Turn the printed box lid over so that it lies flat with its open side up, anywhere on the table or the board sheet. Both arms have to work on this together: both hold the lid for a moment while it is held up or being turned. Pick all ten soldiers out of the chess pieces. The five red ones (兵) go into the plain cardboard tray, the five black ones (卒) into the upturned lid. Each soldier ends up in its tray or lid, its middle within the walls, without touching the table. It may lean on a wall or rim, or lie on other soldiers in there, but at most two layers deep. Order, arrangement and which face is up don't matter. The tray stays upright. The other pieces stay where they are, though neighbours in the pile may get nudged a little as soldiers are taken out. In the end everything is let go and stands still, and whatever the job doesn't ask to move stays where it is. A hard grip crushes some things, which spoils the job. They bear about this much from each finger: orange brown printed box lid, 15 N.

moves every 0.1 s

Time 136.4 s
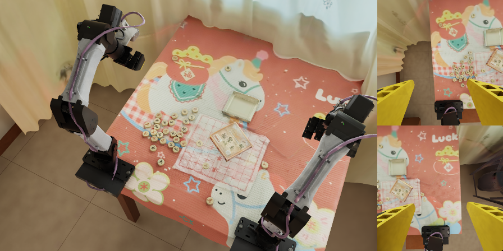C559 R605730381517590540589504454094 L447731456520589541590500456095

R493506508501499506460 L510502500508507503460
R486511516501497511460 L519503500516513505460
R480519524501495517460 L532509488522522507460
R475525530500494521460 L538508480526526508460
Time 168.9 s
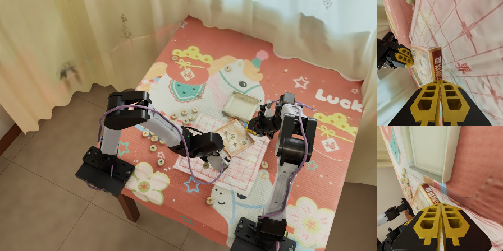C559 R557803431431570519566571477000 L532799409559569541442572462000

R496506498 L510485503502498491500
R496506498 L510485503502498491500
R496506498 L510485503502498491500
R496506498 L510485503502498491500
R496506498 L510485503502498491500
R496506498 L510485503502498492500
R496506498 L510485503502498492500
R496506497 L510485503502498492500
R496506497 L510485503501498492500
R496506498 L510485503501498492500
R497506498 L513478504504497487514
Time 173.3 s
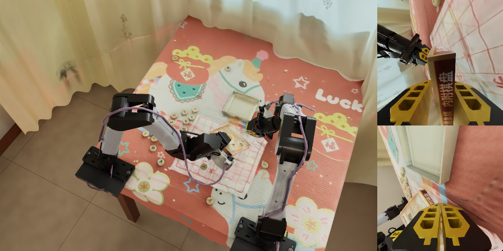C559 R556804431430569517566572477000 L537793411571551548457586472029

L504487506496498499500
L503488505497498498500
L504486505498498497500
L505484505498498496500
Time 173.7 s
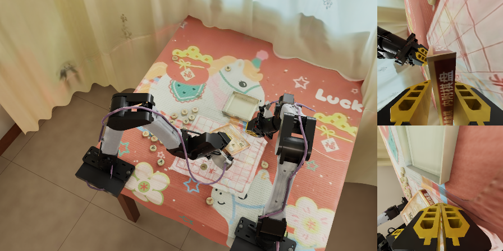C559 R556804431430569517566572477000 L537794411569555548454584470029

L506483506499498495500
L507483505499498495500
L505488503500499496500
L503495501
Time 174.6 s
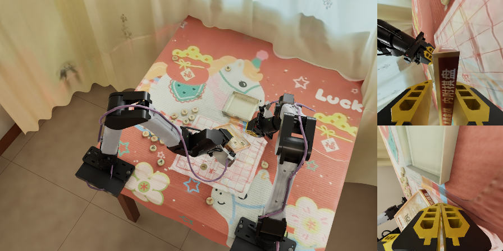C559 R556804431430569517566572477000 L538790413571552548458585469026

L500501500500500500495
L500501500500500500495
L500501500500500500495
L500501500500500500495
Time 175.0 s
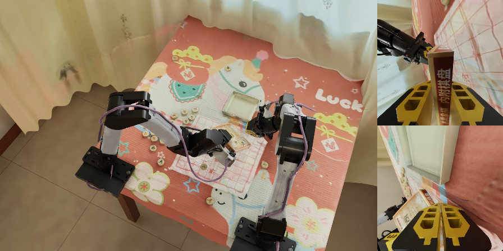C559 R556804431430569517566572477000 L538790413571552548458585469020

L500501500500500500495
L500501500500500500495
L500501500500500500495
L500501500500500500495
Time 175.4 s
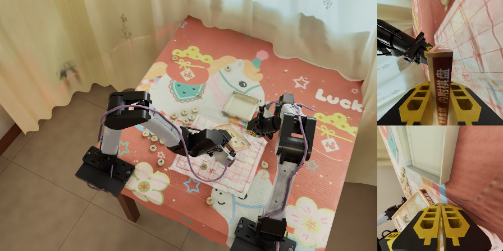C559 R556804431430569517566572477000 L538789413571552548458585469016

L499501500500500500495
L499501500500500500507
hold
hold
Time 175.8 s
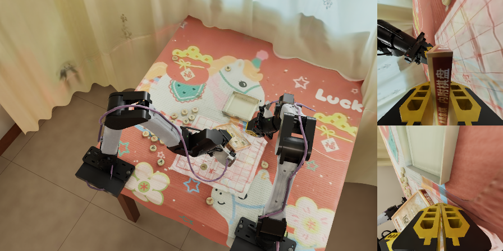C559 R557804431430569517566572477000 L539789413571552548459586469016

L499502500
L499502500
L499502500
L499502500
L499502500
L499502500
L499502500
L499502500
L499502500
L499502500
R503490497497500501500 L495498499500500503500
R506480493493499501500 L491494498500500505500
R514466501499496499500 L487489494498501507500
R522459507504494497500 L483485491496502509500
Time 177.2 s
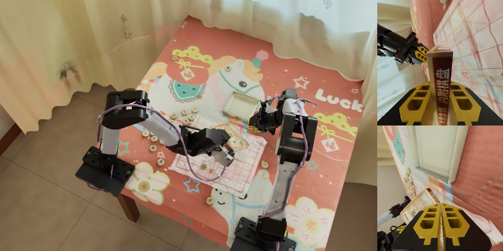C559 R559797433430569516566572477000 L536788413569554548456584468016

R526457501514488493500 L486473490489504507500
R526458493521483489500 L491463490482504505500
R523460477527477486500 L496459494474504503500
R522455471533474483500 L497460498469503504500
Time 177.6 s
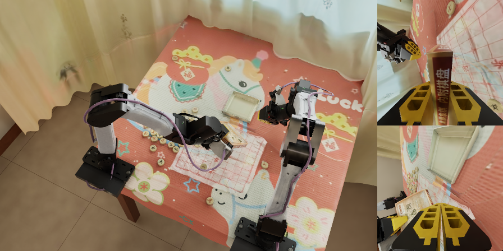C559 R566786434433571520572569497000 L534780412568562539453578459016

R519455468537473481500 L494470499465504506500
R517459468539473479500 L491478496463505508500
R506465471539473478540 L489482494462506508500
R497468475539473478540 L489481493462507507500
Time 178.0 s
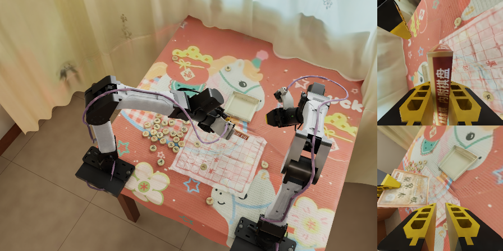C559 R569769422440573533578546542027 L534770418567573515452557433016

R483470477540472478540 L490483493461507507500
R473470478540472477526 L491487493461507508500
R469472482539475478518 L495492500465506507500
R467474487537478480505 L498493507469504506500
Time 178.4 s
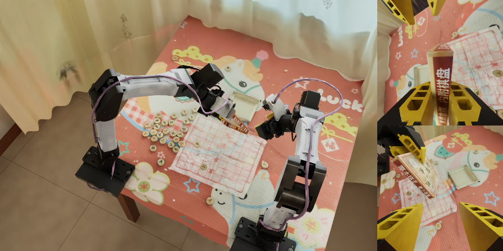C559 R560759412444570544569510572064 L534765424565576491451532419016

R469487498529485485500 L498494501478503504500
R469500507521490489500 L497495493485504503500
R472515517512494493500 L495496484490505502500
R477523522506498496500 L498496485493505501500
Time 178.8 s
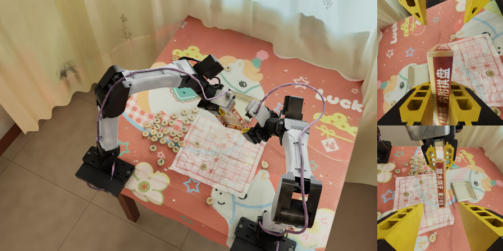C559 R548759410443566549557489581064 L534765426563575482450521416016

R483524522503501498500 L500495487495504501500
R486526520501502499500 L500495489496503501500
R491521514500502500476 L500496492497503500500
R494516511500502500476 L500499494
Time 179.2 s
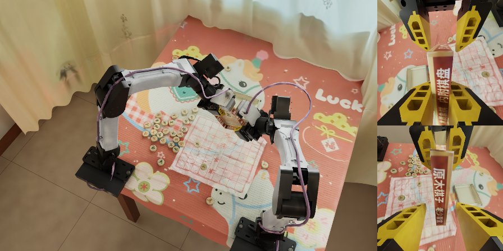C559 R543765414443567548556489582053 L533764425563575479449519416016

R498510507501502500487 L500501496
R499508504 L501501498
R500507502
R500507502
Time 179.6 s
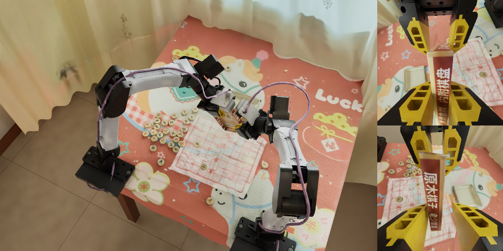C559 R542766416443566549556488582041 L533764424562575477448517416016

R500507502
R500506501
R500504501
R500502501
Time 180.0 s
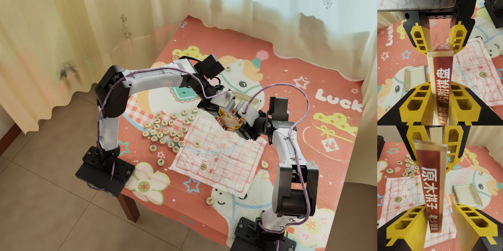C559 R542767416444566549557488581041 L533764424562575477448517416016

hold
hold
hold
hold
R498501496498501501495
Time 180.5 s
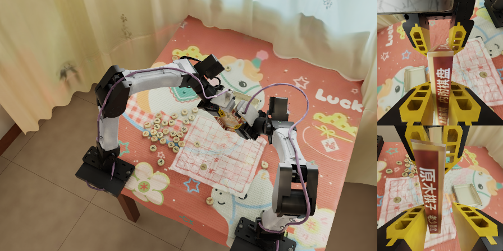C559 R542767416444566550557488581041 L533764424562575477448517416016

R496501493497503502495
R497501494497503502495
R498498496499502501495
R500492500502501500495
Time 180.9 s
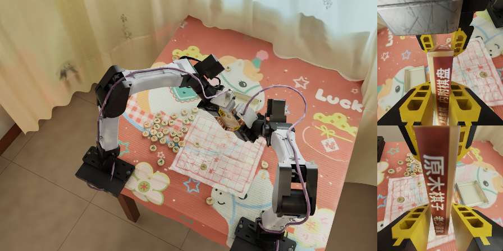C559 R541770415444568547559493580032 L533764424562575477448517416016

R500492500502501500495
R500491500503500500495
R501491500503500500495
R501492500503500500495
